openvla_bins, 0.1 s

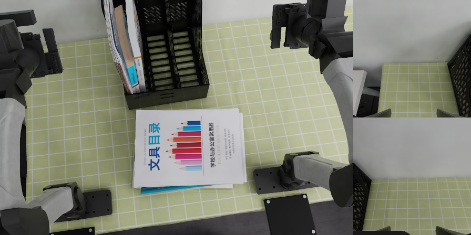R 279 -207 850, -10 -48 87, 99 -12 5, 73. L -330 -134 819, -11 -48 87, 99 -13 6, 74. Camera 978, 0 -31 -95

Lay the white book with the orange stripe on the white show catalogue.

121 130 127 130 128 129 117 128 128 128 128 128 128 255
